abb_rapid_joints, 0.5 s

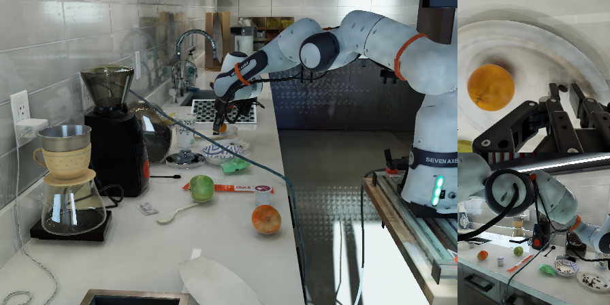R joints -42 70 -6 -53 8 147 -43, 614 -626 20, 27 -29 -92, 15 96 -26, 19. Camera 437 1143 490, 7 -95 -30, -100 -7 0
MoveAbsJ [-41.8,70.5,-6.2,-53.0,8.2,146.7,-42.6], vmax, fine, tool0;
g_MoveTo 18.9;

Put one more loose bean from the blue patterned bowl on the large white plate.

MoveAbsJ [-42.7,70.5,-5.8,-51.8,8.3,146.1,-41.4], vmax, fine, tool0;
g_MoveTo 16.7;
